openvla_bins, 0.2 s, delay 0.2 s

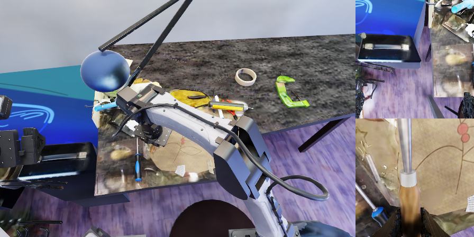R -72 75 688, 2 44 90, 92 35 -19, 18. L -343 53 437, -9 -4 99, 99 -6 9, 94. Camera 709, 0 -54 -84

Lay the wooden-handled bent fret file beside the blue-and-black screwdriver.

115 135 124 128 121 121 35 128 128 128 128 128 128 255
